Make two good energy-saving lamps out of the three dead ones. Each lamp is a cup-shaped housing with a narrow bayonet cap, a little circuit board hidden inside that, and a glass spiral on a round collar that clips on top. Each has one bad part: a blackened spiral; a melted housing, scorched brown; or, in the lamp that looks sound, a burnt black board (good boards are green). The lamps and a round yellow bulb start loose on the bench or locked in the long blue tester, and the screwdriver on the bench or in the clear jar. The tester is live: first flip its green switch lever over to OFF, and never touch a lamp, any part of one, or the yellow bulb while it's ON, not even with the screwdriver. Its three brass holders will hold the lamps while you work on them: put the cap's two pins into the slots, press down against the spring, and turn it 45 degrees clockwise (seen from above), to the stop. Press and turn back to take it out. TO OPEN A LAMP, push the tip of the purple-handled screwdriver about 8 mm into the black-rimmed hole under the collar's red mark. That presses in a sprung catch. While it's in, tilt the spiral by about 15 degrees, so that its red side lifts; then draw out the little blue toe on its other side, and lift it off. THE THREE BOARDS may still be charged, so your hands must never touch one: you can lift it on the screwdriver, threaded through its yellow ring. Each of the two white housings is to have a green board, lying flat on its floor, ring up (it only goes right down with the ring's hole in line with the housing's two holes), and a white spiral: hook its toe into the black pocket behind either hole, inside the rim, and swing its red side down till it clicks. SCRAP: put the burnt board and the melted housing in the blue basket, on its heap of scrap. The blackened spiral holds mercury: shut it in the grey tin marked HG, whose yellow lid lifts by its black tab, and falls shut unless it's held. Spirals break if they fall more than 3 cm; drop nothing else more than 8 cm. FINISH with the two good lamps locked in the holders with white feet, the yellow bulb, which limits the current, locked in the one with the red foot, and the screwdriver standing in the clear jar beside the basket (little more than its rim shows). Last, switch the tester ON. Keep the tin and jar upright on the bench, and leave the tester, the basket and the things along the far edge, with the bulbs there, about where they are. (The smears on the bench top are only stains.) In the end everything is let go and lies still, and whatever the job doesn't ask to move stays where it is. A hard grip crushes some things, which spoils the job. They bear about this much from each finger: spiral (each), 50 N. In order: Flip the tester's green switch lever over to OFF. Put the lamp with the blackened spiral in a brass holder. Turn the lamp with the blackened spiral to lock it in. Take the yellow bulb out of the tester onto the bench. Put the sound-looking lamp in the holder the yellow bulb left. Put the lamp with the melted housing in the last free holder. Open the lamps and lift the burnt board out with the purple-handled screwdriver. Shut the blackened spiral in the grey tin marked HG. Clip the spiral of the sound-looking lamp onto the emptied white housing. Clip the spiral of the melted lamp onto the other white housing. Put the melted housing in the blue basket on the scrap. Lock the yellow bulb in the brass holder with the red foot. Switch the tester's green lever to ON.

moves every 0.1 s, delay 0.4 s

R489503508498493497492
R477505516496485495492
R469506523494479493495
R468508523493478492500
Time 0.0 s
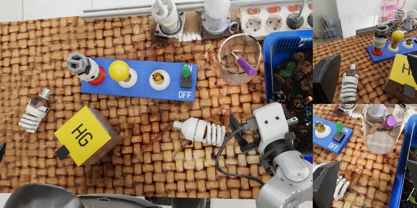C576 R517675274468559574593506536080e523668208 L382654260542526587590495458080e377673201

R467510522493479492500
R467511521493479493500
R467512521492479493500
R467512522492478493500
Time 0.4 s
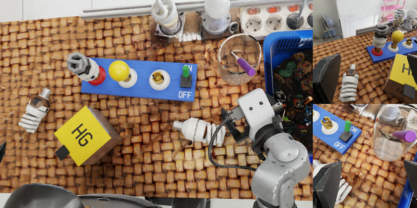C576 R510676279460564565586502551073e525665214 L382654260542526587590495458080e377673201

R467516521492480493500
R469519520493481492500
R478516516495487493500
R480520514496490495500
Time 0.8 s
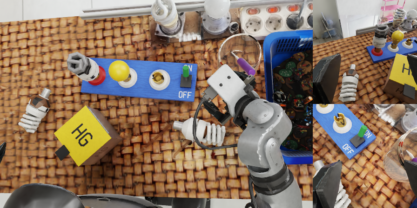C576 R498679288451572549570500571073e526659227 L382654260542526587590495458080e377673201

R479523515498493497500
R475525518499493497500
R484514515501496497500
R489517513502498498500
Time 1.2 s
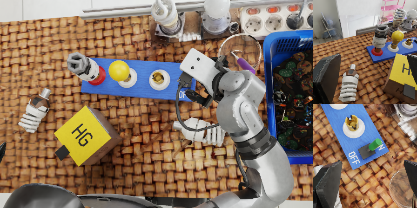C576 R487684294448579532554502584073e522656239 L382654260542526587590495458080e377673201

R490523512503499499500
R489520511503499500500
R493519505503500499500
R494517500503500499500
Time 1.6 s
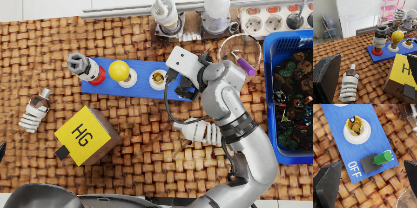C576 R480694297448582525548504588073e516659244 L382654260542526587590495458080e377673201

R494510500503499500500
R494500495504499500500
R495494491504499500500
R495492488503499500500
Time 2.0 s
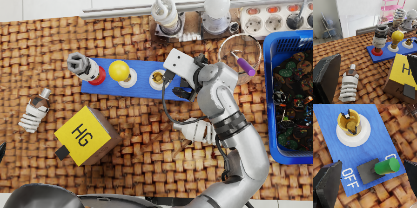C576 R477703298448582524548504587073e514663244 L382654260542526587590495458080e377673201

R494491493
R493491495502499502500
R493492494502498502500
R492492493502498503500
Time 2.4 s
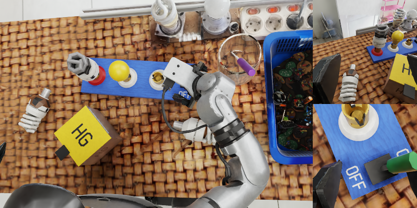C576 R477706295450583526549502587073e514666241 L382654260542526587590495458080e377673201

R492493491501498503500
R492493491501498503500
R492493490500498502500
R492494493500498502500
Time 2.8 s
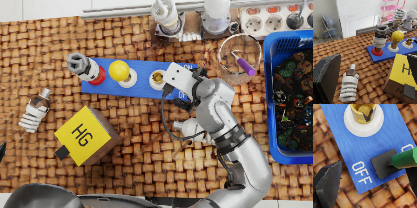C576 R477706292451583528550500587073e515667239 L382654260542526587590495458080e377673201

R492494496500497503500
R492495497500497503500
R492495498500497503500
R492495498500497503500
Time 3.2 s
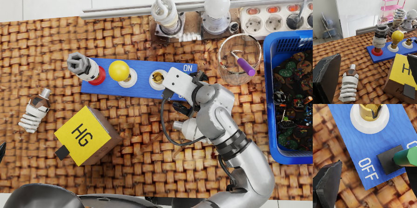C576 R477705290452583529550499586073e516667237 L382654260542526587590495458080e377673201

R492495498500497503500
R492495498500497503500
R493495498500497503500
R493496498500498502500
